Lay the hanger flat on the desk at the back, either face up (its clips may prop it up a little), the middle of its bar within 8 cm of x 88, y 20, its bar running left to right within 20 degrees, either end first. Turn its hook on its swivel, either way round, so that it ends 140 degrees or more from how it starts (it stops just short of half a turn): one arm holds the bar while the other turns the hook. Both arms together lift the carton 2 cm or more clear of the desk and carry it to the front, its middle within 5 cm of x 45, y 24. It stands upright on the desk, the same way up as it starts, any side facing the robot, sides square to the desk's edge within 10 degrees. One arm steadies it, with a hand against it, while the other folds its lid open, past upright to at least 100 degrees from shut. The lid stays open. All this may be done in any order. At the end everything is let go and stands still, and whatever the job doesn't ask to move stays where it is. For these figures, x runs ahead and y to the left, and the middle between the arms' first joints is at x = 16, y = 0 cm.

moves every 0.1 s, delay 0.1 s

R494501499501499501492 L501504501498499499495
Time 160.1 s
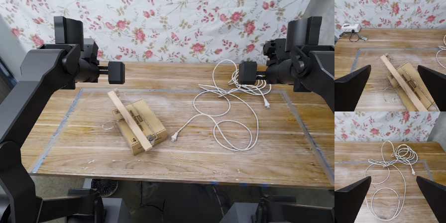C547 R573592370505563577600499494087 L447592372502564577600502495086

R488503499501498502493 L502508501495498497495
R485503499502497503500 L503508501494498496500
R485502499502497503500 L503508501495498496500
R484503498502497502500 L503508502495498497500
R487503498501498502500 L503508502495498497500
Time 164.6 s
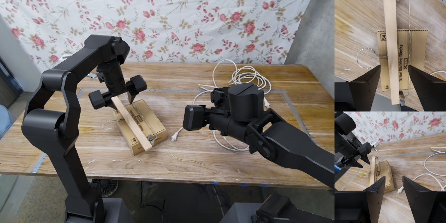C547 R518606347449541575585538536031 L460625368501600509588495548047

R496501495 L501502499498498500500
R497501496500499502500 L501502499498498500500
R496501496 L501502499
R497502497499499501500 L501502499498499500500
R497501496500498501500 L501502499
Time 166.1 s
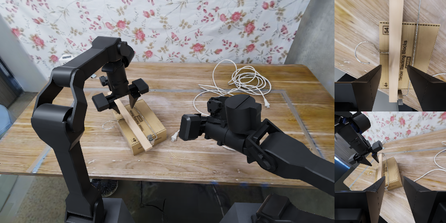C547 R513608341442538572580544541032 L461629367499600499584501554046

hold
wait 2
L501505500
L501512501
L501515500
L501515501
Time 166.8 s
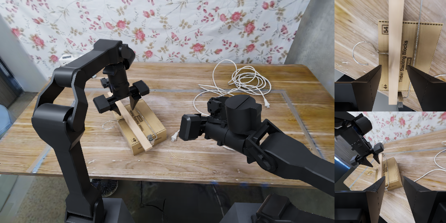C547 R513608341442538572580544541032 L461631367499600499584501554046

L501511501
L501510500
L500512500
L500515500
L500511500
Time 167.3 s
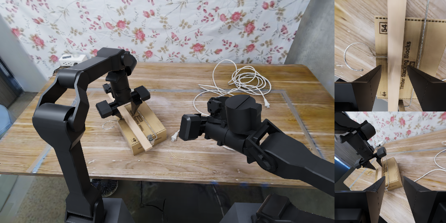C547 R513608341442538572580544541032 L461638367499600499584501554046

L500510500500499500488
L500509500500499500488
L500506500500500500460
L500502500500500500470
L500500500500500500476
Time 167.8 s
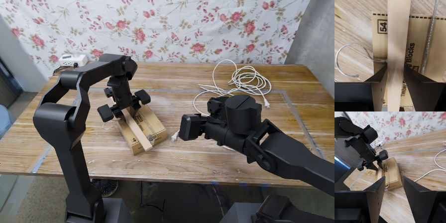C547 R513608341442538572580544541032 L461642367499600499584501555024

L500500500500500500477
L500500500500500500477
L500498500
L500496500
L500491500
L500487499
L500487499
L499486500
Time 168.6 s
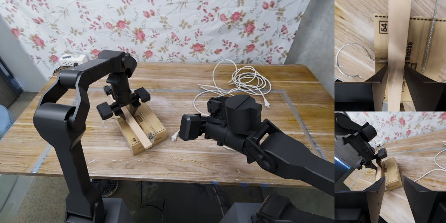C547 R513608341442538572580544541032 L461638367499600499584501555024

L500485500
L500484500
L499487499
L503490502500493498490
L507493504500485497490
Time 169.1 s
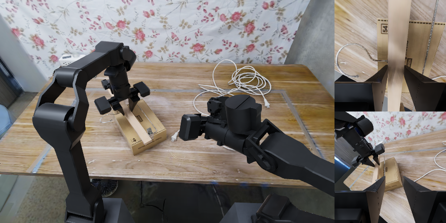C547 R513608341442538572580544541032 L462632367499600499583501555024

L510494506500481497490
L509495506499480497490
L508494506499481497490
L509495506499481497490
L509495506499481497490
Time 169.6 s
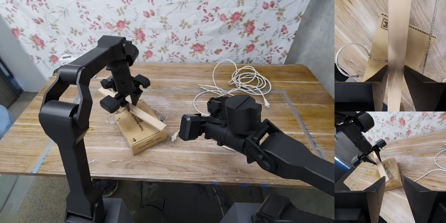C547 R513608341442538572580544541032 L466629370504600499561498579024

L509495506500481497490
L508495505500481497490
L508494505499481497490
L509494506499481497490
L509495506499481497490
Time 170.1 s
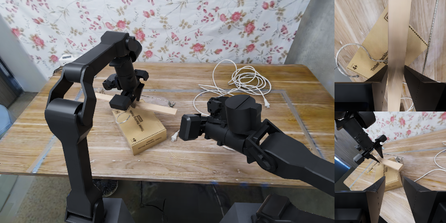C547 R513608341442538572580544541032 L470627373508600500532497595024

L509495506500481497490
L509494506500481497490
R496502503499501505500 L508495505499483498490
R492505506499502511500 L507496505499486498490
R490508507499503513500 L506496504500487498490
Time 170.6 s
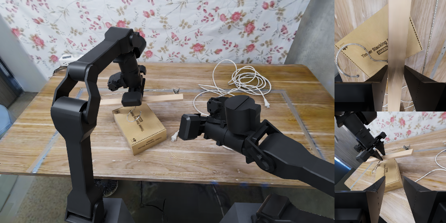C547 R512608342441536573578547540032 L475625376511599503500497600024

R494505504499502508500 L503497502500492498490
R493505504499501508500 L503498502500492499490
R492506506499502511500 L505497503500490499490
R490508507498503513500 L506496504500488498490
R494504505499502508500 L504497503500492498490
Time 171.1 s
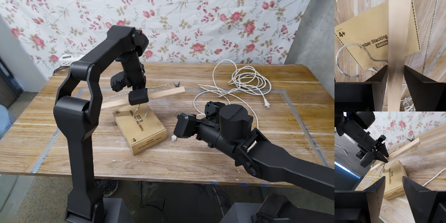C547 R508611345438525574569562537032 L477624378513599505483498598024

R494505504499502507500 L503497503500493499490
R493506505499502509500 L503497503500491499490
R491507506499502511500 L504497503499490498490
R493505506498502509500 L504497502499491499490
R494505504499502508500 L504497502500492499490
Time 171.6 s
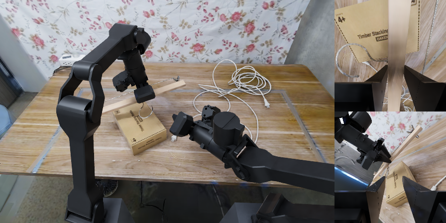C547 R504614348437517576560573533032 L479622379514599506468499595024

R495505504499502507500 L503498502500493499490
R495505503499501507500 L502499502500493499490
R495504504499501506500 L502497503500494499490
R495504503499501506500 L502498502500494499490
R496504503499501505500 L502498502500495499490
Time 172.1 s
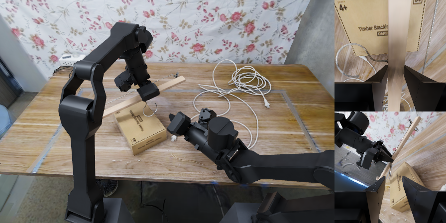C547 R502616350438510578552580531032 L480622381514599508457499590024

R497503502500501504500 L502499501500497500490
R498502501500501503500 L501498502500497500490
R498503502499501503500 L501498501500496500490
R497503502499501504500 L502498501500496499490
R497503502499501504500 L502499500500496499490
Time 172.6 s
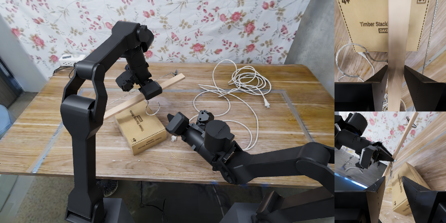C547 R500618351439507579547584529032 L481621381514599508451500587024

R497502502500501504500 L502498502501496499490
R497503503500501504500 L502499501500496500490
R497503502499501504500 L502499501500496500490
R497503502499501504500 L501498501500496499490
R497502502499501504500 L501499501500496499490
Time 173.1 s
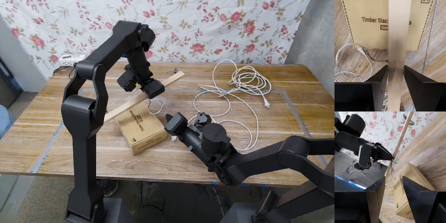C547 R499619352440503580541587528032 L482621382515598509445500583024

R497501502500501504500 L501498501500497500490
R498501502 L502499501
hold
hold
hold
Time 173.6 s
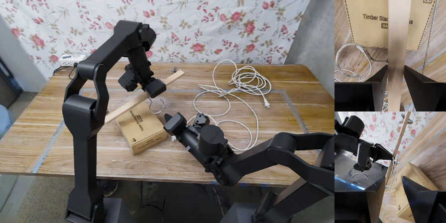C547 R498619353441501580538589527032 L483620382515598510442501582024

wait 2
R496501504
R493502508500499501500
R493501509
R494500509
R494501508
R494501507501500501500
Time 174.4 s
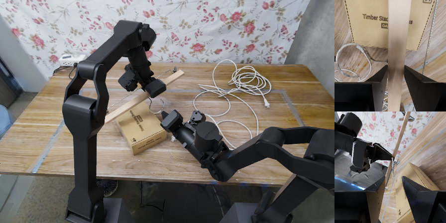C547 R495620356440500580537589527032 L483620382515598510442500582024

R495500506
R496500505
R496500505500500500490
R497500505500500500490
R497499504
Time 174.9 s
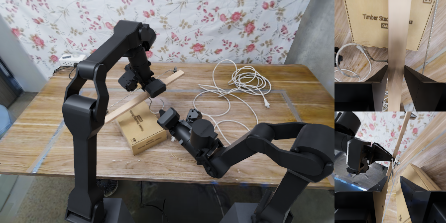C547 R493620359440499580536589528021 L483620382515598510442500582024

R497500504
R497499504
R497499504
R497500503
R497500504
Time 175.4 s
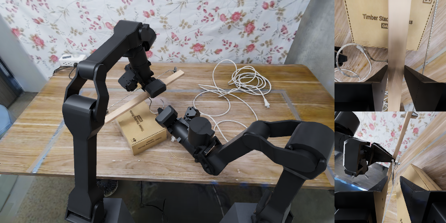C547 R491620361440499580536589528022 L483620382514598510442500582024

R497500504
R498499502
R498499503500500500494
R498500503500500500494
R497500503
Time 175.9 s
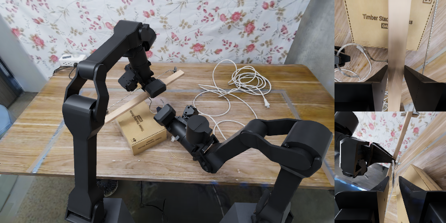C547 R490620363440499580536589528016 L483620382514598510442500582024

R498499503
R499500501500500500484
R500500500500500500484
hold
hold
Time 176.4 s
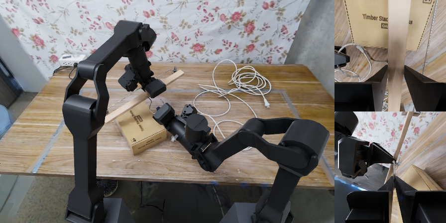C547 R489620364440499580536589528002 L483620382514598510442500582024

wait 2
R500501500514501481498
R500500500529502463498
R500500499536503452498
R499499499536502453498
R500500499535502454498
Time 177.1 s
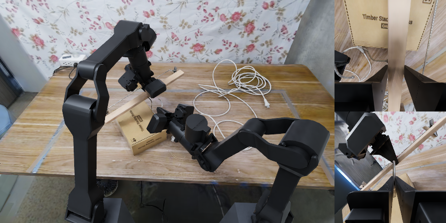C547 R489620364440499580571546553002 L483620382514599510442500582024

R500500500536502454498
R500500499536502453498
R499499499536502453498
R500500500536503453498
R500500499536502454498
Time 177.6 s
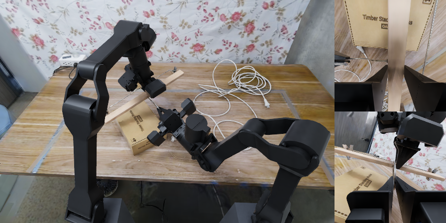C547 R489621363441500581569448550002 L483620382514599510442500581024

R500500499536502453498
R499499500535502454498
R499500499535502453498
R499500499536502453498
R500500499521501472524
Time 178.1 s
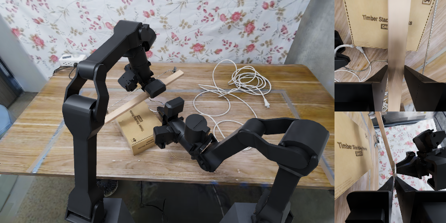C547 R489621364442499581500400499002 L482621382514599510442500581024

R500501499507500491524
R500501499499499501520
hold
hold
hold
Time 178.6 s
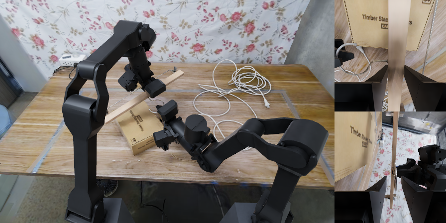C547 R489621363441499581484402487027 L483620382514599510442500581024

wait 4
R502500496 L496500506500500500508
R505500492 L493500510
R507500491 L491499512
R507501490 L492500512
R505500493 L495501508500500500508
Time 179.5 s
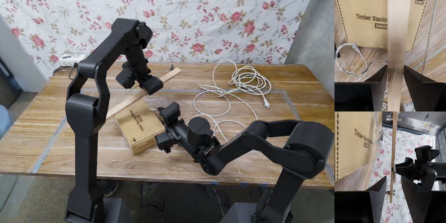C547 R491621360441499580484402487027 L480620386514598510441500581025

R505501494 L496502509503502501500
R505500494 L497503512505503502500
R505500492 L496502515506504503500
R506500492 L496502515505504504500
R506501492 L495502515505504504500
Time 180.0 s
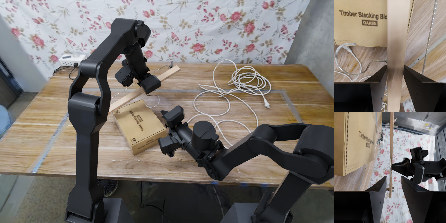C547 R493621357441499580484402487027 L478621392513598515445494583026

R504501495 L496502510504503503500
R498500501497500501500 L497503510504503502500
R493499507494500501500 L497504513504504503500
R492499509493499502500 L497503515505505504500
R492499509492499502500 L496502515506504504500
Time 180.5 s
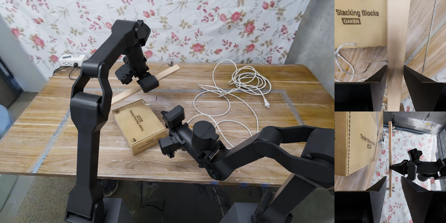C547 R493621357441502581484402491027 L477622398509597522451485586026

R491499508493499502500 L496502515506504503500
R494499505495500501500 L497502511504503502500
R495500506495500501495 L497502510504503502500
R494500507493500502495 L497503512505504503500
R493499508493500502500 L496503515505504504500
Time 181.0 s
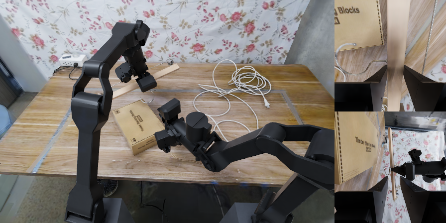C547 R490621360440509580487401502021 L475623404507595530457476587026

R493499508493500502500 L496502515505504504500
R493499508492499502500 L497502515506504503500
R495499506495499502500 L497501511504503502500
R496500505495500502500 L497502510504503503500
R495500506494500502500 L497501512505504503500
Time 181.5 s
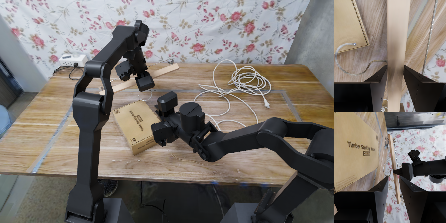C547 R487621364439516578491401513020 L474625410505593537465467587026

R494499507492501502500 L496503515505504504500
R494500507492501502500 L497502515505505504500
R494501507492500501500 L496502515506504503500
R496500504495500501500 L498502510504503502500
R497500504495500501500 L497502510504503503500
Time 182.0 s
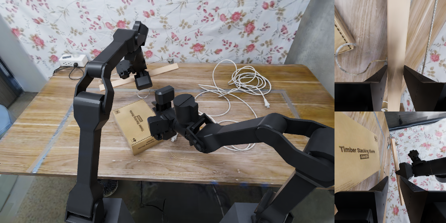C547 R484621367440524576494403525020 L473626417503589545473457586026

R497501505494501502500 L496501513505503503500
R495500506492501502500 L497503515506504504500
R495500506492501502500 L496504515505504504500
R495500506493500502500 L496503515505504504500
R497500504495500501500 L497501510504503502500
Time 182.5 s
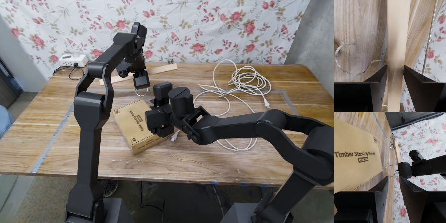C547 R483621370440530574497407536020 L471627423502585552481449584026

R497501504495501501500 L497501510504503502500
R497501505494501501500 L498503512505504503500
R497501506492501502500 L497502515506505504500
R498500506492502502500 L496502515506504503500
R497501505492502502500 L495502515505504503500
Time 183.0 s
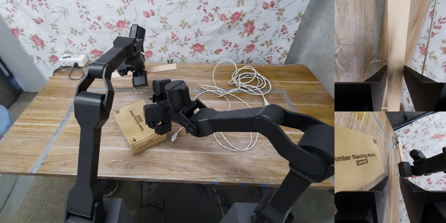C547 R481621372440537571500411546020 L470628430502581559489441580026

R498500504495501501500 L498502510503503502500
R498501504495501501495 L498503510504503503500
R498501505493502502495 L498503512506504504500
R497501505492502502500 L498505514506505504500
R497502504491502502500 L498505514506505504500
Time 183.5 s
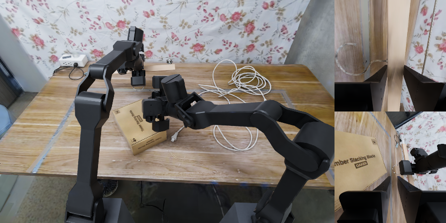C547 R480621374442543569504417555013 L469630436503575566497434575026

R497501504493501502500 L496502512505504503500
R498501504494502502500 L498507511503502502500
R499502503494502501500 L500509511
R499502504493502501500 L499511512
R499501504493502502500 L500509512
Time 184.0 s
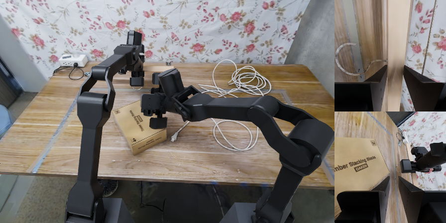C547 R479622376443549565509424564015 L468633441503572570503430572026

R499500503494502502500 L499509511
R499501502494502501500 L499509511501501501500
R498502503493502501500 L499511509
R499502504492503502500 L500512507
R500503503492503502500 L501512507
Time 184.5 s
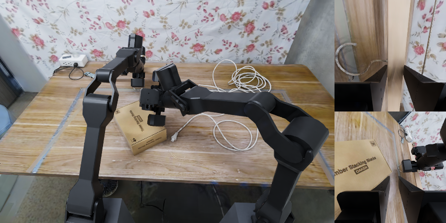C547 R479623378444555562513432572015 L467639446503571570504430571026

R500502503493503502500 L500512507
R499502502493502501500 L500512507
R499501502496501501500 L501507504
R500501501495502501500 L500508503
R500502501494503501500 L500512502
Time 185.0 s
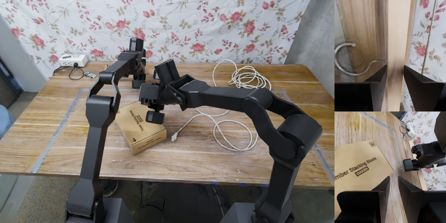C547 R479623379445560558518440578015 L468642449503571571503429570026

R500502502493503501500 L500513502
R499503502494502501500 L500513501498500500508
R500503502495502501500 L500514500
R500502501495502501500 L500514500
R500501501496502501500 L500510500499500500508
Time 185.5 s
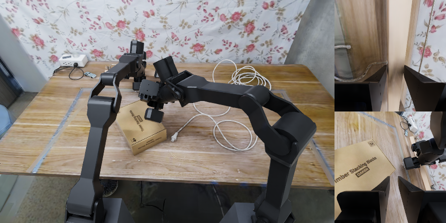C547 R479624380446564555523448583015 L468646450503571570503430571027

R500500501497502501495 L500508501
R500501501497501501495 L501508501
R500501501497501501500 L500508501
R500502501496502500500 L501508500
R500502500496502500500 L500506501
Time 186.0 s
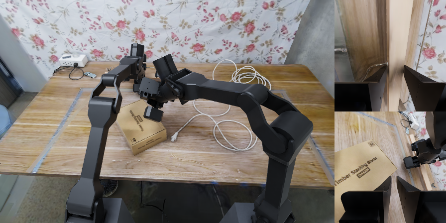C547 R479625380447566552525453585010 L467649450503571570503430571028

R500501500497501501500 L500508500
R501502501497501501500 L499507500
R500501501497502501500 L500507500
R500501501497502500500 L499507501
R500502501497502500500 L500507501
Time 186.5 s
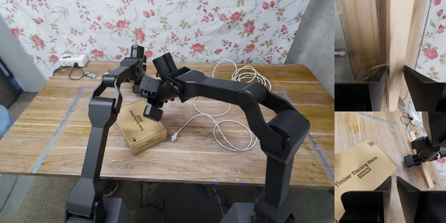C547 R480625380447569550528458586010 L467651451503571570503430571028

R500501500497501501500 L500507501498500500500
R500502500497501500500 L500506500
L501502500500500500518
L500501500500500500519
L500502500500500500511
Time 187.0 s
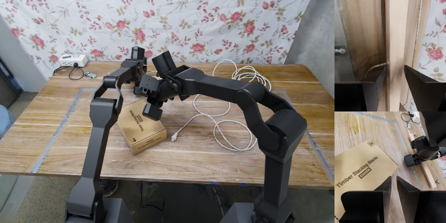C547 R480625381448570548530462587010 L468654451503572569503431572041

L499501500
L500503500
hold
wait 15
R501501500498501501500 L499496495
R502503501495503501500 L499492491
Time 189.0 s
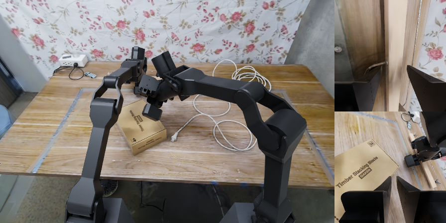C547 R479626380448571548530462588010 L468654451503572569503431572046

R502503500494503501500 L499489489
R501504499494503501500 L501488489
R501503500494503501500 L500489489
R502503500494503501500 L500490491
R502502500495503501500 L498491490
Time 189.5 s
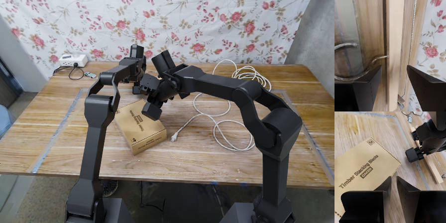C547 R480628380450574544536471589010 L467649446503572569503431572046

R502501500495503501500 L498490489499500500500
R503503500495504501500 L497490488
R501503499494503501500 L498491488499499499500
R501503499494503501500 L497492487
R502503500495503501500 L496490488499499499500
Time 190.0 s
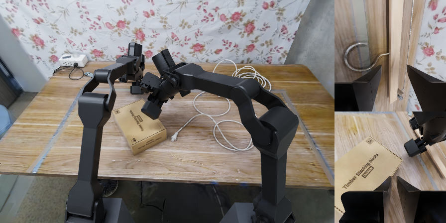C547 R481629380451577540541480589010 L466645440503573568503432573046

R502502500497502500500 L498493492
R501501500497502500500 L496494492499499499500
R502501499496503500500 L496495489498499499500
R502501500495503501500 L495494487497499498500
R501502500495503501500 L494494486497499499500
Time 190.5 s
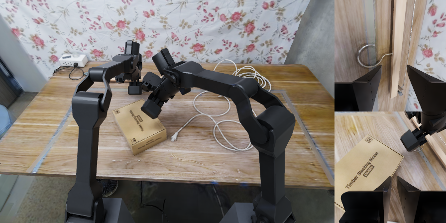C547 R482630380452580537546487588010 L464641435503575566500434575046

R502502499495503501500 L493495486497499499500
R502502499496503500500 L494495487497499498500
R502502500496503500500 L495494487497499498500
R501500500497502501500 L497495491
R501500500497502501500 L495496491498499499500
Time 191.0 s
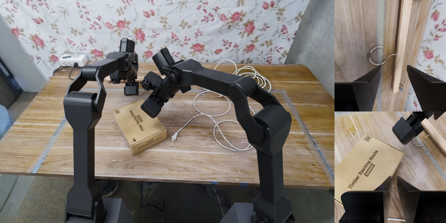C547 R483631380454582533550494586010 L461639429504578562497438578046

R502501499496503501500 L495495489498498499500
R502502499495503500500 L494495487498498499500
R502502499495503500500 L495494487498499498500
R502502500495503500500 L494494487497499498500
R501502499496503501500 L494494486497499498500
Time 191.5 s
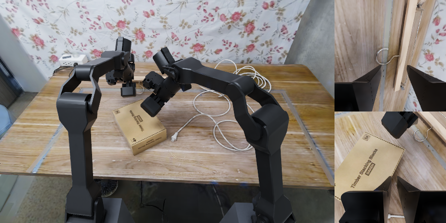C547 R484632379455584529554500584010 L458636423504581559494441581046

R502502499496503501500 L494494486497499499500
R502502499496502500500 L496496491
R501500500497502500500 L497496491498499499500
R502501499496503500500 L496495489498499498500
R502501499496504500500 L494495487498498498500
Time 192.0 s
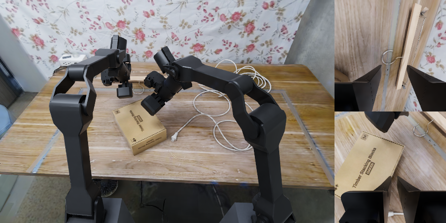C547 R485633379455586526558506581010 L456634418504583556492445583046

R502502499495503500500 L494494487498498499500
R502501499495503501500 L495494487497499499500
R502501499496503501500 L494495487497499498500
R501501498496503500500 L494494487498499498500
R501501499497502500500 L496496490
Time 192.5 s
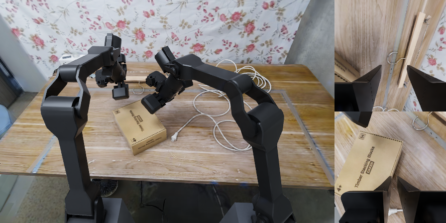C547 R486634378456587522563512577010 L452631411504585552488449585046

R502501499497503500500 L497497489498499499500
R502501499496503500500 L497496487497499499500
R502501499495503500500 L496496486497498498500
R502501498495503500500 L496496486497498498500
R501501499496503500500 L496497486497498498500
